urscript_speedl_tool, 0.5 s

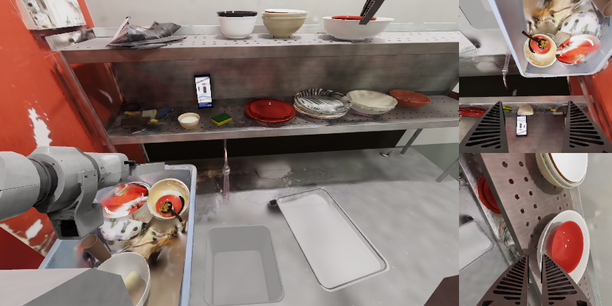R 408 29 691, 13 81 57, 26 -58 77, 25. L -236 323 345, 3 62 78, -100 3 1, 119. Base. Head 0 39. Camera 852, 0 63 78, 100 0 0

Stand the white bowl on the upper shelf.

speedl(in_tool([-0.012, -0.061, -0.071, -0.32, 0.02, 0.00]), a=5) # right
rq_move(201) # right
speedl(in_tool([0.000, 0.000, 0.000, 0.00, 0.00, 0.00]), a=5) # left
rq_move(0) # left
set_base([0.000, 0.000, 0.000])
set_head([0.00, 0.00])
